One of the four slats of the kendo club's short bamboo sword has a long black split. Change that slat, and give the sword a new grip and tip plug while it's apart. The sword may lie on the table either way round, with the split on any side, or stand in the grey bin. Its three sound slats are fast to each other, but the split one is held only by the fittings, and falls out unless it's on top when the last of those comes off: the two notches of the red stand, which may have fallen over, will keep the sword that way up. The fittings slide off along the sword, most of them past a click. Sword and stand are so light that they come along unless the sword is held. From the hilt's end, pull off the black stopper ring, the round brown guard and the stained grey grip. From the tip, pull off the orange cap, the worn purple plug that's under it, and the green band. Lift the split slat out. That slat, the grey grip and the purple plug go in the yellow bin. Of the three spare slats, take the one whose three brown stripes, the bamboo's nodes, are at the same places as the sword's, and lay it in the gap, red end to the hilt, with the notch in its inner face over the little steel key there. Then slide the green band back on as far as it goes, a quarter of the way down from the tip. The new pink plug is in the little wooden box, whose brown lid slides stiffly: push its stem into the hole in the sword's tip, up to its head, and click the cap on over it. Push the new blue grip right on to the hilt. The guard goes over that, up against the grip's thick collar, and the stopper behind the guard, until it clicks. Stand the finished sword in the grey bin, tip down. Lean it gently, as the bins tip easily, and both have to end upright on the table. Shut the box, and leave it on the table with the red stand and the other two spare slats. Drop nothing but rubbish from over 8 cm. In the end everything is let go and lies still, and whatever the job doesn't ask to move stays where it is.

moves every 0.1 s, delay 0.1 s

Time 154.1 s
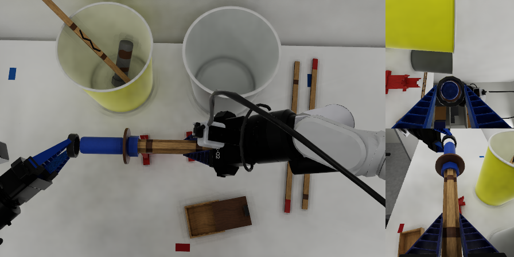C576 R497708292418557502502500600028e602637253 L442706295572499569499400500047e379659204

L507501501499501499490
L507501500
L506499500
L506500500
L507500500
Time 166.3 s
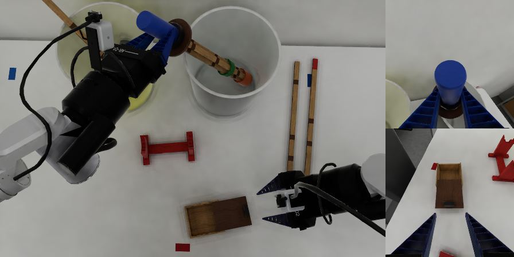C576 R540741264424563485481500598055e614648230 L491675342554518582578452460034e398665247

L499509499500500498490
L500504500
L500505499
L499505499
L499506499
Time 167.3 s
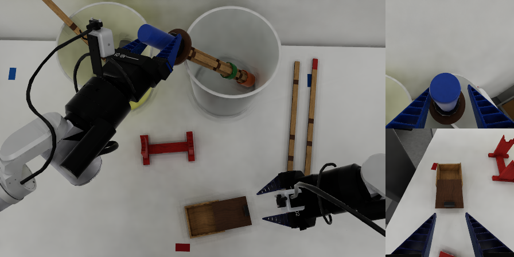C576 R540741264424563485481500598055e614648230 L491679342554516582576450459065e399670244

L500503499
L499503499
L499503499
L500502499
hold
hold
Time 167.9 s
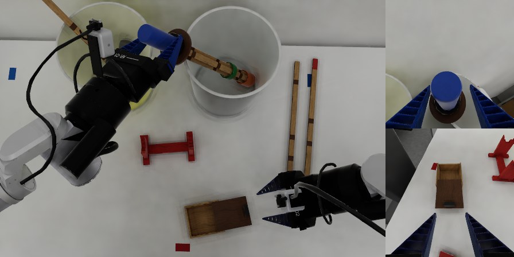C576 R540741264424563485481500598055e614648230 L491680341554516582577450460069e398669243

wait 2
L488497482
L477493464
L480503453501503503529
L488514450502507506528
L499533452502512511517
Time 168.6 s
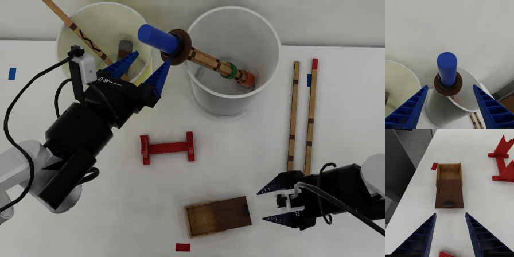C576 R540741264424563485481500598055e614648230 L484680327556517581577453457088e390667234

L508544457502514514500
L512550457502515514500
L511549456503516514500
L509551455503516513500
L509550455502517512500
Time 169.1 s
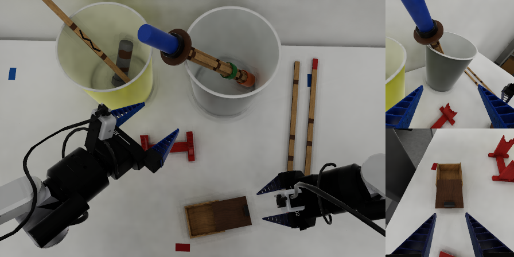C576 R540741264424563485481500598055e614648230 L488702304571528565571474434097e384665224

L508549454502517511500
L507547455503517511500
L507547453503517509500
L506546453503518509500
L506545451503518508500
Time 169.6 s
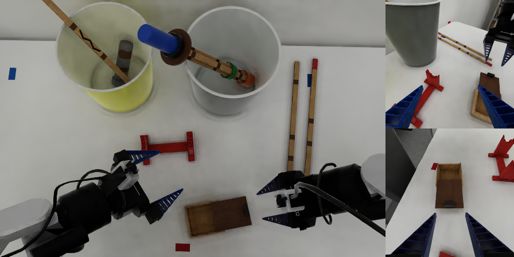C576 R540741264424563485481500598055e614648230 L492726280582539543550490414097e384665222

L506543451503519506500
L506543450502519506500
L505544451503519506500
L503526471502511503500
L500509492500503501500
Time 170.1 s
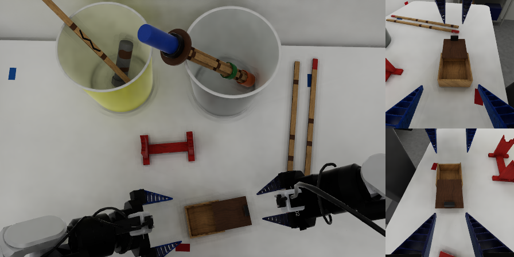C576 R540741264424563485481500598055e614648230 L494747255587546518520499402097e386669223

hold
hold
hold
hold
R492508497 L512507503
R483516495 L524513505
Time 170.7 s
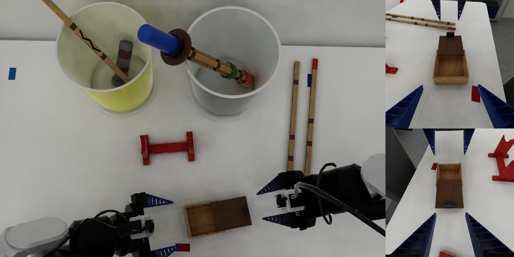C576 R540742264424564485481500598055e614648230 L495748255587546517519499402097e388670224

R479519492 L530515505
R480518493 L529516505
R489511495500500500460 L517509503500500500465
R497504498500500500460 L505503501500500500465
R501501500501501500471 L499501501500500500477
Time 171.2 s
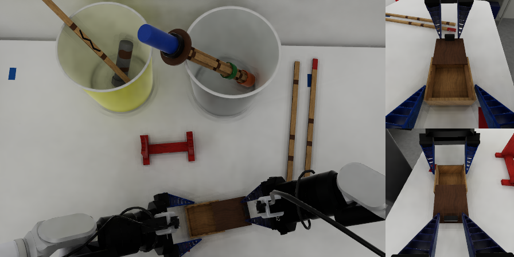C576 R531748262424563485481500598033e611654232 L506754256587546516519499402080e396678228

R501501500501501500489 L500500501500500500488
R501501500500500500489 L500501501500500500487
R501501500500500500489 L500500500500500500487
R493501499
R484500497 L500501501
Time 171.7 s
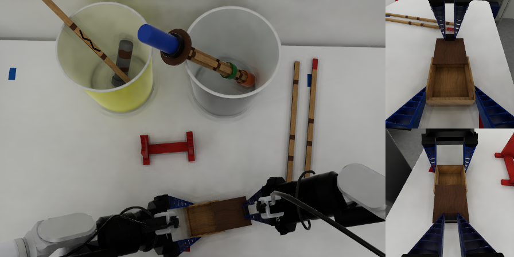C576 R531748262424563485481500598024e611654232 L506754256587546516519499402076e396678228

R479500495 L500500501
R479500495 L500500500
R481500496
R484501497
R487501497
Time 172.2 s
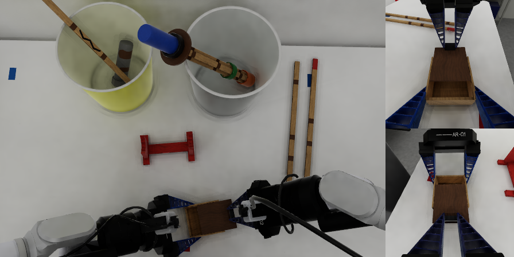C576 R522748260424563486481500598024e609656235 L506754256587546516519499402076e396678228

R492501498
R494500499
R494501499
R493501498
R494501499
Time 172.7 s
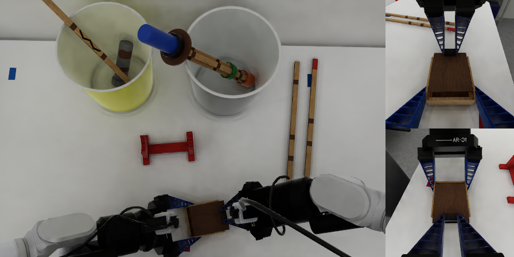C576 R518748259424563486481500598024e608656236 L506754256587546516519499402076e396678228

R494501499
R494501499
R496501499
R498501499
hold
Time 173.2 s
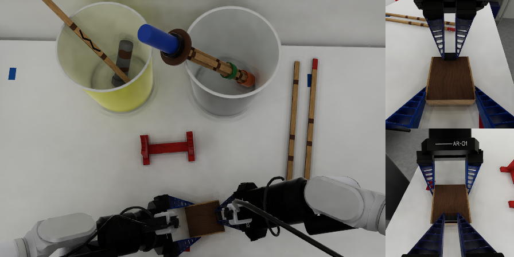C576 R515748259424563486481500598024e607657237 L506754256587546516519499402076e396678228

hold
hold
R499501500500500500527 L500500500500500500523
R499500500500500500527 L500500500500500500523
R499499500500500500519 L500500500500500500517
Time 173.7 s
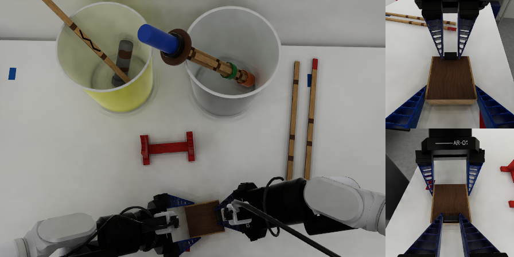C576 R515749259424563486481500598039e607657237 L506754257587546516519499402087e396678228

hold
hold
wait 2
R504486500 L491483498
R508473501 L482467496
R514465501 L478459494
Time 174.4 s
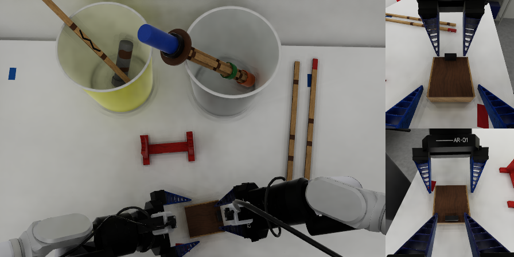C576 R516745259424564486481500598049e609654237 L503750256587546517519499402097e393674228

R516464499 L478459492
R522464495 L476461492
R524464493 L474462493
R515480495 L485477495
R503494499 L496492498
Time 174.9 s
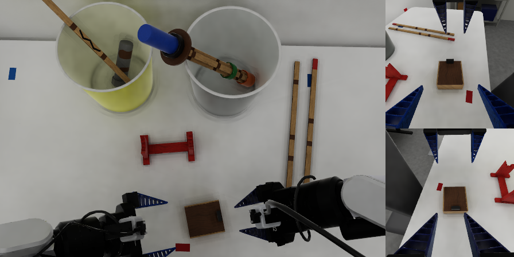C576 R526728257424564486481500598049e616640230 L491732253587546516519499402097e381657225

hold
hold
hold
hold
hold
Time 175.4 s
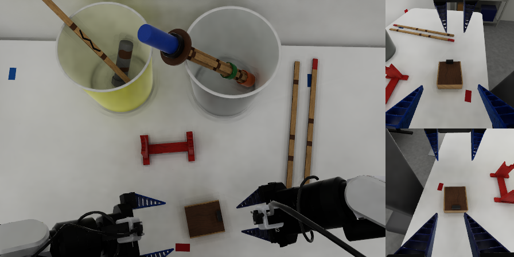C576 R527728256424563486481500598049e617638229 L491731253587546516519499402097e380655224

hold
hold
hold
hold
hold
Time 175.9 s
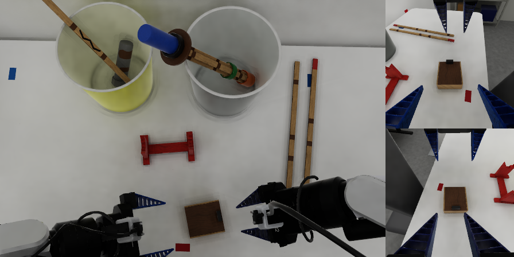C576 R527728257424563486481499598049e617638229 L490731253587546516519499402097e380655224

hold
hold
hold
hold
hold
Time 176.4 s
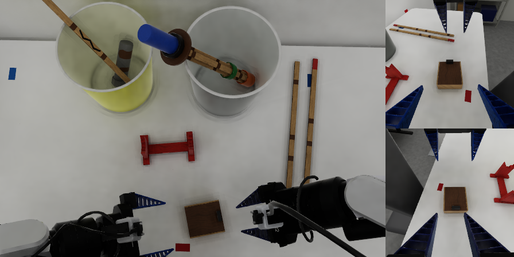C576 R526728257424563486481499598049e617638229 L490731253587546516519499402097e380655224

done
